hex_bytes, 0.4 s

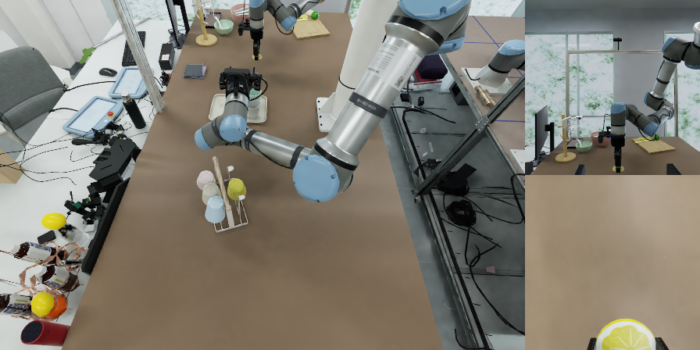R -27 893 1468, 0 100 1, 9 -1 100, 58. L -69 580 868, 5 0 100, 100 0 -5, 83. Camera 1013, 0 82 57, 100 -1 0

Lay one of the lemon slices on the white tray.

9DF2938D18008027DF56B800800800800800800113
